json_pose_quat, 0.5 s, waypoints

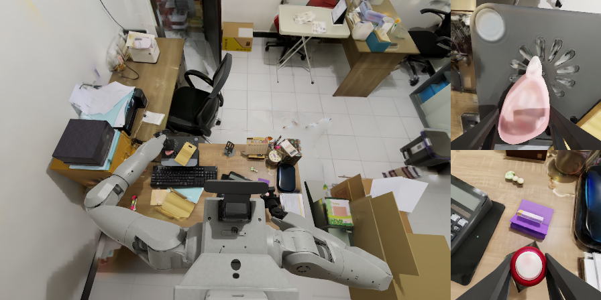R 316 -231 110, 71 9 -70, 14 -99 1, 35. L 600 421 146, 21 1 -98, 10 -99 1, 52. Camera -10 29 1361, 45 1 -89, 3 -100 1
{"right": {"position": [0.316, -0.231, 0.110], "rotation": [0.023, -0.919, -0.066, -0.388], "gripper": 0.035}, "left": {"position": [0.600, 0.421, 0.146], "rotation": [0.000, -0.993, -0.051, -0.104], "gripper": 0.052}}

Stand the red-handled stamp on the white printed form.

{"right": {"position": [0.317, -0.232, 0.111], "rotation": [0.021, -0.919, -0.066, -0.387], "gripper": 0.000}, "left": {"position": [0.601, 0.423, 0.146], "rotation": [0.000, -0.993, -0.055, -0.107], "gripper": 0.070}}
